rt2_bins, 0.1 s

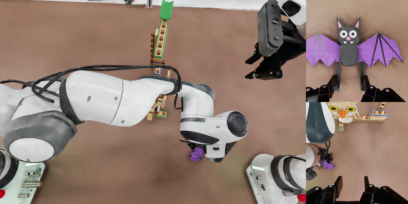R 290 -304 370, 9 12 -99, 99 -14 8, 46. L 141 -215 17, 6 6 -100, -71 71 0, 53. Camera 5 1 790, 37 -2 -93, 2 -100 3

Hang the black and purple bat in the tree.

0 128 128 128 128 128 128 125 128 128 128 128 128 128 217
